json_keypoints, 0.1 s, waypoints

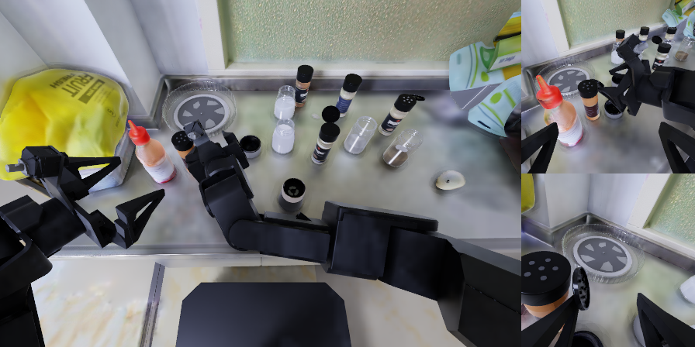R 527 123 89, 90 31 -31, 39 -89 25, 57. L 390 216 170, 77 -53 -35, -57 -82 -1, 99. Base. Camera 216 25 488, 50 -1 -86, 0 -100 1
{"right": {"points": [418.6, 86.6, 125.8, 511.8, 157.8, 79.4, 541.6, 89.0, 98.4]}, "left": {"points": [297.3, 279.7, 211.6, 356.2, 167.0, 169.8, 423.9, 264.8, 170.5]}, "base": [0.0, 0.0, 0.000]}

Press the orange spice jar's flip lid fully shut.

{"right": {"points": [421.6, 84.9, 128.2, 515.2, 157.1, 84.3, 544.9, 87.9, 101.9]}, "left": {"points": [297.0, 279.7, 210.2, 356.6, 166.6, 170.1, 424.0, 264.6, 170.5]}, "base": [0.1, -0.3, 0.000]}
